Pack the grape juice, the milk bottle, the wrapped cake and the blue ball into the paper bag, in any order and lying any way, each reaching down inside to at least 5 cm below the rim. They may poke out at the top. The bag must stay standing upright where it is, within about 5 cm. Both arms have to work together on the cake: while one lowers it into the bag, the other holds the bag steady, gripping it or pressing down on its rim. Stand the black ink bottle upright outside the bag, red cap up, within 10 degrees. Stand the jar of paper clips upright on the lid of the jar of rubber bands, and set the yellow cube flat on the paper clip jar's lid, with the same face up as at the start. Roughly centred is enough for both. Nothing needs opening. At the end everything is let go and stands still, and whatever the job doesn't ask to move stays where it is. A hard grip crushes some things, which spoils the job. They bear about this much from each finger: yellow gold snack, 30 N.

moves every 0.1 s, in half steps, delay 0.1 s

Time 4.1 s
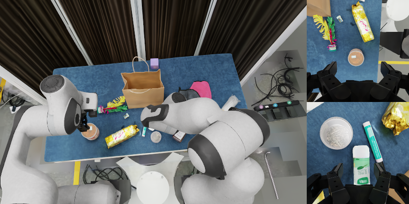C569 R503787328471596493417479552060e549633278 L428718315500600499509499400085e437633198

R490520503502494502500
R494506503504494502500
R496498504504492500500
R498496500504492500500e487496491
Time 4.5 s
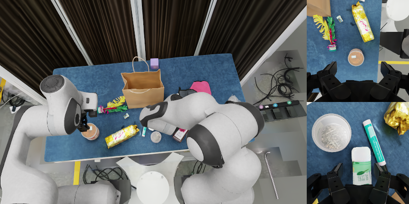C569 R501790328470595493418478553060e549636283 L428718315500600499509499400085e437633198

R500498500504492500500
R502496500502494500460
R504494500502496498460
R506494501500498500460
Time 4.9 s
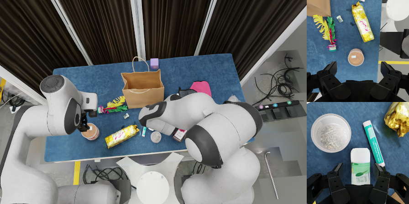C569 R501790328471595493416478550043e548636283 L428718315500600499509499400085e437633198

R500500500
R500500500500500500508
R500500500500500500508
R500500500500500500508
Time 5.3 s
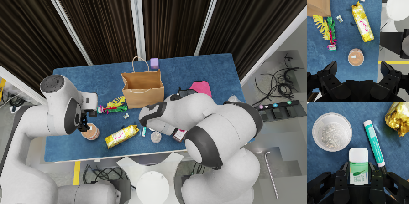C569 R501790328471595493416478550040e548636282 L428718315500600499509499400085e437633198

hold
hold
hold
R500496500
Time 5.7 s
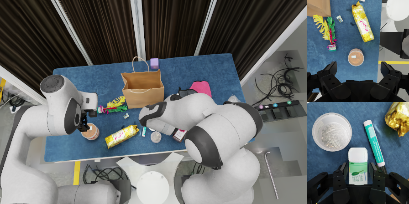C569 R501790328471595494416478550043e548636282 L428718315500600499509499400085e437633198

R500494500
R500494500500500500460
R500494498500500500460
R500494498500500500460
R500496498498500500464
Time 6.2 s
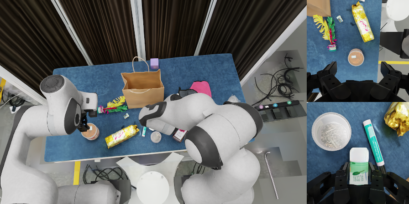C569 R501790329471595494416477550036e548636282 L428718315500600499509499400085e437633198

R500496498498500500464
R500496498498500500464
R502496498
R502494498
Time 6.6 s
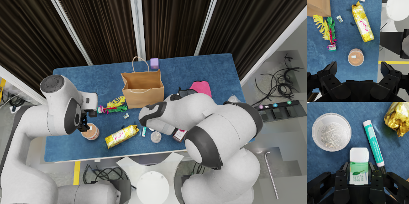C569 R501790328470595493416477550036e548636282 L428718315500600499509499400085e437633198

R502494500
R502494500
R502496500
hold
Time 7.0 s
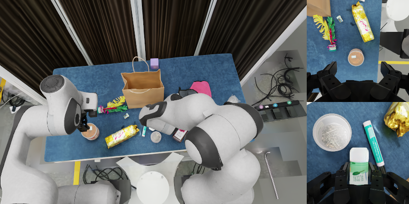C569 R501789328470595493416477550036e548635281 L428718315500600499509499400085e437633198

R494476497
R486454497
R478404496502496500490
R474364495504492500490
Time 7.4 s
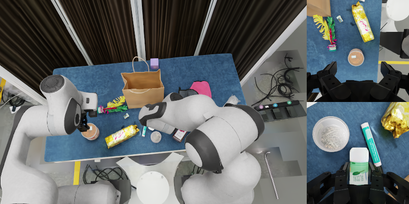C569 R499785329470595492416478549036e548632275 L428718315500600499509499400085e437633198

R504334498514472505490
R536322500521454510490
R574326501529436515490
R600336502534424518490
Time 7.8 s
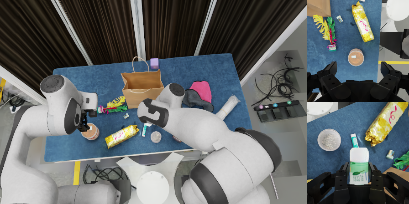C569 R498760330466594491410470531036e550626253 L428718315500600499509499400085e437633198

R612348505538420518490e542498343
R612354507540418518490e541506371
R595362514542416520490 L516490520501500492481
R574366520544412523490 L532480539501500486481
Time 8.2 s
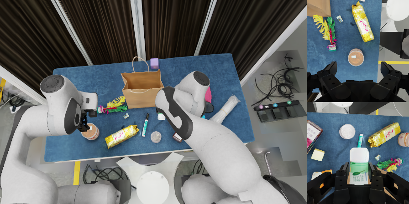C569 R514735331459591493410459487036e556625231 L428718315500600499509499400083e436632198

R538378538546410523490 L561460576503500470483
R514390556548408523490 L585448609502500460500
R478416576550408521490 L599442633501502452500
R453436592552408521490 L604440647499502450500
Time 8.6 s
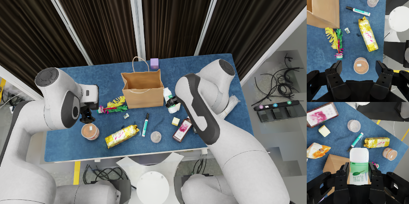C569 R519716335451587495432458440036e560626225 L439709325516599504510502401066e434630205

R418466612552410521490 L603442653499504448500
R391488628550412521490 L603442653499504448500
R370506638548418523490 L600442649499504450500
R363518645548424523490 L598442643499504452500
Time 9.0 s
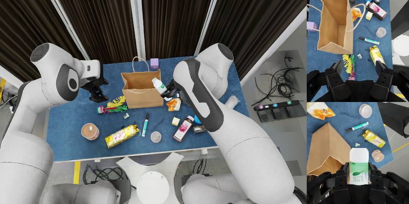C569 R507708347445583495471475408036e561625236 L454699346541591507511502401066e432625222

R374524636544436521490 L586448625498504458500
R389524623540446520490 L575454610500504464500
R416520600530460517490 L556466584499506472500
R435514582525472515490 L542474563500506478500
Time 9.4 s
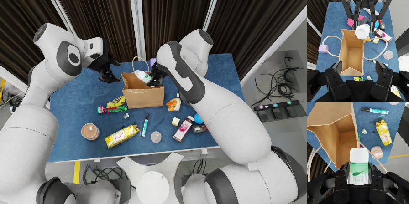C569 R491710361441580493502493400036e557625252 L466692362557582508511501401066e432624237

R458510560517484510490 L526484539499504486500
R472510543511492509490 L516492522499504490500
R479510532507496507490 L509496509499504494500
R483512526505498507490 L508498505499504494500
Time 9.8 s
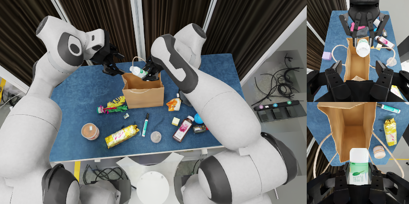C569 R488709366440579493508498400036e554626258 L468690366561579507511501401066e433625243

R483514524505498507490 L506500505499504494500
R485514525503498506490 L508500505499504494500
R488516523503500506490 L505502507
R492512519 L503502506
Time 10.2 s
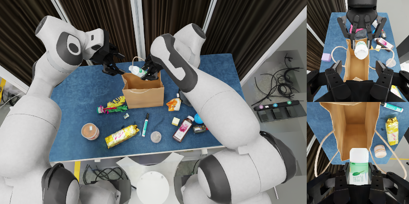C569 R486710367438578494509499400036e554626260 L469689366562578506510500400066e433625243

R499508512 L504502504
R503500506
R504494500
R504492496
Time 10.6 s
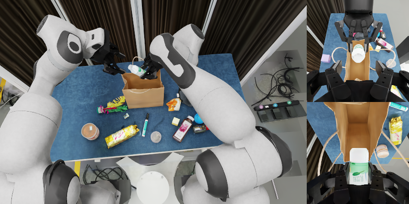C569 R486712369437578494509500400036e553627262 L469690367563578505509500400066e433625245

R501494494
R501496492
R501498492
R503498492
R503498492
R503498492
R503498492
R503498492
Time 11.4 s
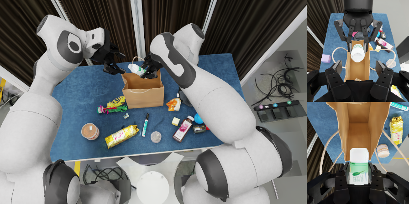C569 R486711369437577495509500400036e553627262 L469690367563578506509500400066e433625245

R503500492
R503502494
R502502496
hold
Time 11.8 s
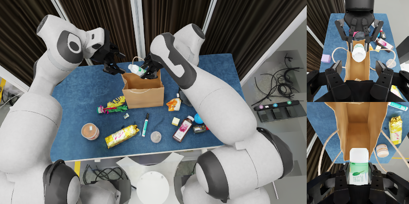C569 R486711369437577494509500400036e554627261 L469690367563578506509500400066e433625245

hold
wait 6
L516518498
L532534497
L546548499
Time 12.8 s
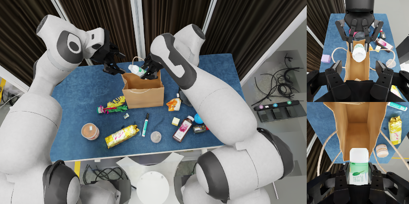C569 R486711368437577494509500400036e554627261 L470691366563577505509499400066e433625244

L556554502
L552552505
L543546510
L527532513
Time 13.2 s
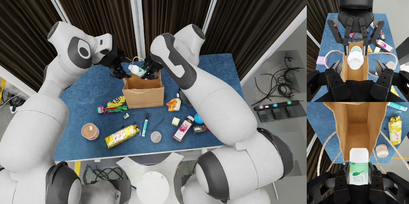C569 R486711368437577494509500400036e554627261 L477697365563577504509498400066e434625244

L517522516
L510514517
L508510517
L508510517504500502460
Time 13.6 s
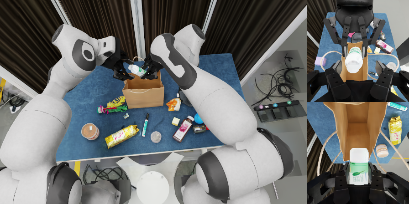C569 R486711368437577494509500400036e554627261 L478698365563577504509498400066e434625245

L508508517504500502460
L509508515502500502460
L509508511502500500460
R498496504 L512508499498502500465
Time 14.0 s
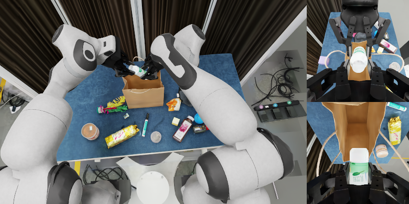C569 R487711368437577494509499400036e554627261 L477699367562578507511501401034e434625245

R498496504 L510506499498502500466
R496496504 L508504499498502500466
R496494504 L508504499
R496494504502500500524 L508504499
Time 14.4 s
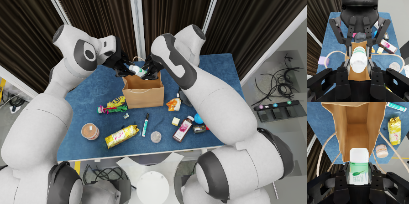C569 R487712368437578494509499400036e554627261 L478699367563578507510501401034e434625245

R498494504502500500524 L508504499
R514472505502500500524 L508504499
R532454505500500500518 L506504499
R566430499498498498505
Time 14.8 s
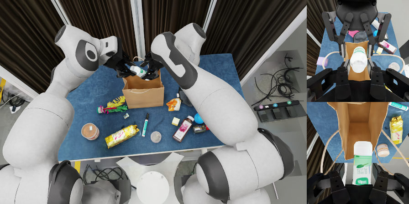C569 R486707370436577496508502400060e554626260 L480701366562578505509500400034e435625246

R599412494494498495500 L494488503
R622460464501486486523 L494484503510510505490
R631516435506476477523 L498484504517522512490
R616590405511466471522 L504486502526542525490
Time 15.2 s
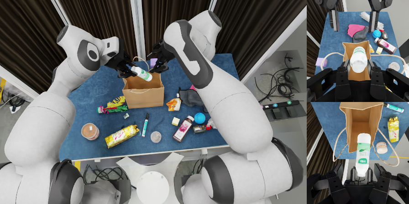C569 R500694370438578497512505401074e557625255 L480700367562578506505503400034e435625246

R598640383513458469509 L508492499533558535490
R589668372513454469500 L514492499536570544490
R588676368515452469500 L516494502536576546490
R590670368515450469500 L514496505532582545490
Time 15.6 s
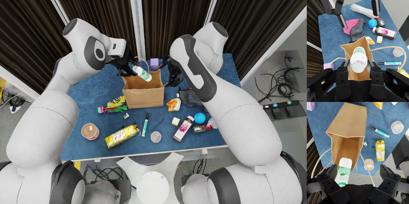C569 R513715355452587491534509406083e560624247 L483699366548588502467520408034e436626247

R588664368515450469500 L511498507530584545490
R588658368513448469500 L509500511526586545490
R586656368511448471500 L507498513522588544490
R586654368509446471500 L509498513516590544490
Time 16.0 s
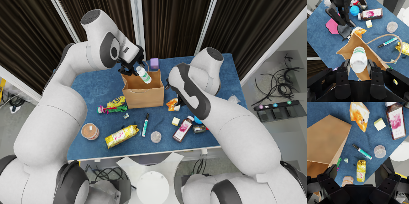C569 R523734341464593488553510416083e560624242 L486699365532595499431522431034e439626250

R588654368509446473500 L509494515512590541490
R585650372507446475500 L508494517508588541490
R583646376503448474500 L506494519506588541490
R567634396500456480500 L502534518503566532490
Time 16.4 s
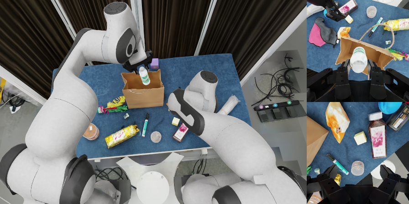C569 R533755326479597486572505431083e561624241 L489698365512599494405510471034e442628255

R552626419500466484500 L498572518502546524490
R538604446497476490500 L490610515500524516490
R528590465495482491500 L482632514501512512490
R519566474495486493500 L479642510503506510490
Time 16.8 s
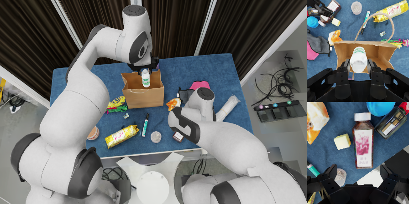C569 R538768319485598486578503438083e560624244 L491711367505599491401504489034e445630261

R512546479494488495500 L479644504503504508490
R508532479494488497500 L480640500505502509490
R506522479494488497500 L480636500505502507490
R504520480494490497500 L482632498505502507490
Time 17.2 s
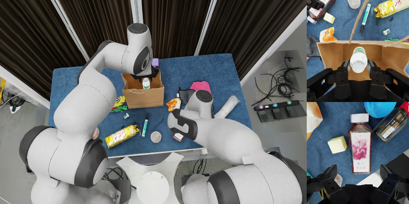C569 R539771319487598486579502439083e559625248 L491733367504599490401503489034e447633267

R504520480494490497500 L482630500505504507490
R506518481494492497500 L484616500505504507490
R506516482496494498500 L486602501505504507490
R507510489 L488584503505504507490
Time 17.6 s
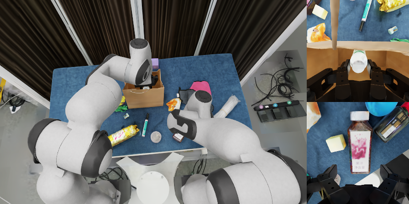C569 R539773317487598483581500442083e558625250 L490752367504599490401503489034e449636273

R505504494 L488572503505504507490
L488558503505504507490
L488550503505504507490
L488530503505504507490
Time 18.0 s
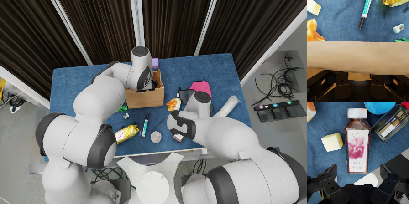C569 R540774316488598482582499443083e558625251 L490762367503599490401502489034e450639277

L488516503505504507490
L490504503506502505490
L490498503506502505490
L490496501506502505514
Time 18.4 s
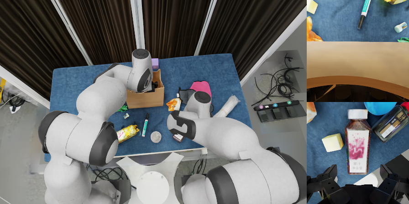C569 R540774316488598483582500443083e558625251 L490765367503599490401502490034e451640278

L490494501506502505509
L490494499506502505509
L492496497
L492470495
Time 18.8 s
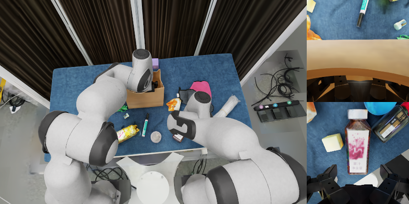C569 R540774316488598483582500443083e558625251 L489765368501600492400501492043e451639278

L492444495
L490400497
L488366495
L488332495
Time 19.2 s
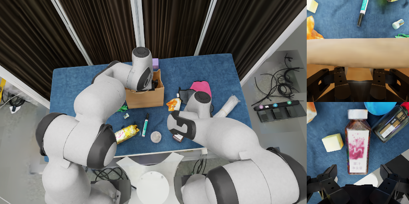C569 R540774316488598483582500443083e558625250 L489756368502600493400501492043e449637274

L490312497
L490308497
L492314497
L492340497
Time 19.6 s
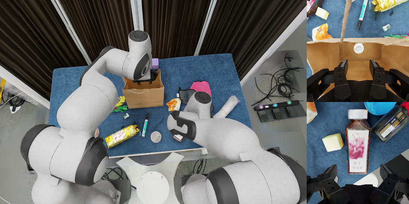C569 R540774316488598483582500443083e558625250 L489728368502600494400501492043e446632265

L494364499
L496404500
L496432502
L496462502496496504500
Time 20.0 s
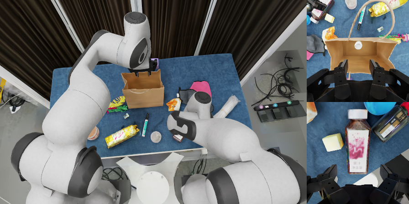C569 R540774316488598483582500443083e558625250 L488710368502600494400501492043e444629260

L496482500496496504500
L496492500
L498496500
hold
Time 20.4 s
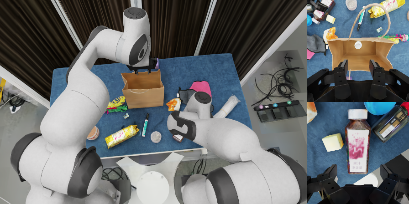C569 R540774316488598483582500442083e558625250 L488708368502600494400501492043e444629260

hold
L498498504
L497498506
L499502506
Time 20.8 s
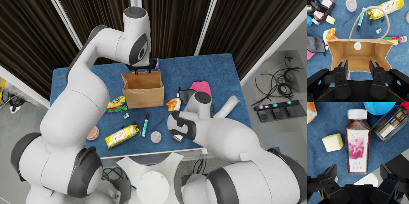C569 R540774316488598483582500442083e558625250 L488707368501600493400500491043e444630261

L502502504
hold
hold
hold
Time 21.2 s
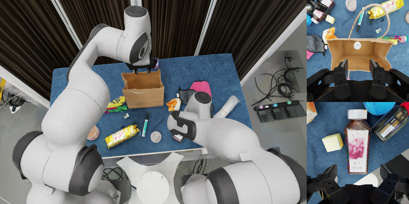C569 R540774316488598483582500442083e558625251 L488708368500600492400500490043e445630262

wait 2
R494528495
R489556491498498500500
R485582486
R478602484
R477598486
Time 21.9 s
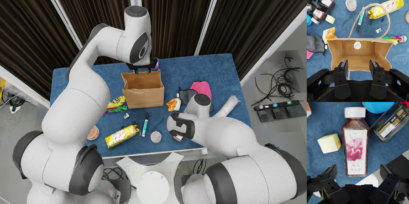C569 R540780314488598483581500441083e556626256 L488708368500600492400500491043e445630262

R479588490500494502500
R484560498500494502500
R485536507502494502500
R487520513
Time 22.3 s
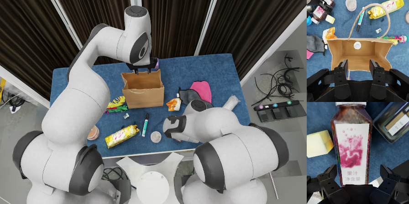C569 R539789311489598481581498442083e553628267 L488708368500600492400500491043e445630262

R484510515
R485510513
R487510511
R489510507502496502460
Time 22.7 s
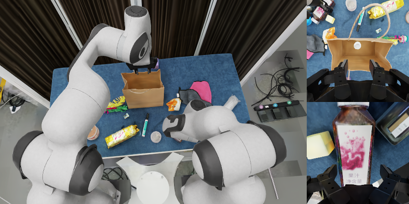C569 R538789313488598483582500443083e552629268 L488708368500600492400500491043e445630262

R494508503500498500460
R498506502500500500460
R500504502500500500460
R500502502500500500460
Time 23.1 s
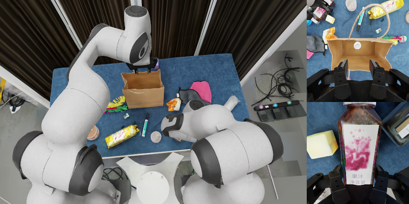C569 R537790313488598483583500444055e551629269 L488707368500600493400500491043e445630262

R500502502500500500460
R492474497500500500460
R485446492
R469392487500494502490
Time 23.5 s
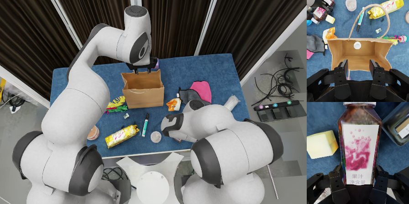C569 R536790313488598482583500444055e552628266 L488707368500600493400500491043e445630261

R457340484503488506490
R460310498512462519490
R467300509521438530490
R480314516528420537490
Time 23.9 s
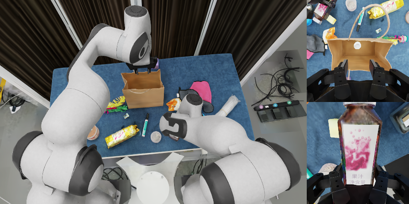C569 R528770314483597481591507459055e558625249 L488707368500600493400500491043e445630261

R490334521532410539490
R494350523534406538490 L492494497501486494523
R493360525535404536490 L486484499503470488523
R489362527539404534490 L476466498502444478521
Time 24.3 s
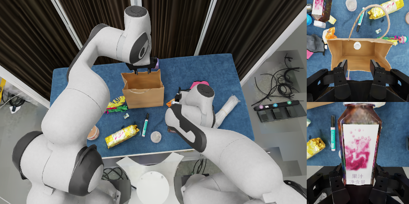C569 R524748319470594486595531508055e568626230 L487707368500600493401499486057e444629260

R489362527541406534490 L470452497501426468509
R485364533545406535490 L464442496498412462500
R482366538547408535490 L462440496494406457500
R470376557551408533490 L464440494490404455500
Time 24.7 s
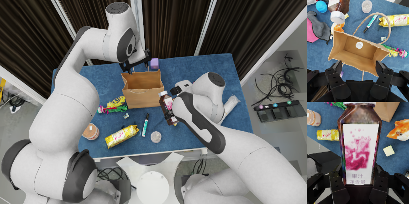C569 R520730325458590489571540558055e575628226 L482700368517598495415512448066e441627255

R458386574553410533490 L468442497487404454500
R439406602553414531490 L468444497481406454500
R423424627551420531490 L470442499475408453500
R415456648546430525490 L470442501471412453500
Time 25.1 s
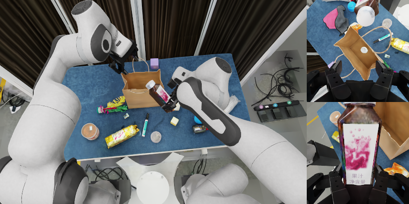C569 R511714338446584493529526592055e578628234 L476691367538593500453519414066e436626248

R411480664542440520490 L470442501467414452500
R422498657535452512490 L474446497466426456500
R433502644531460509490 L478450498468436461500
R455500610522472504490 L488460499475454467500
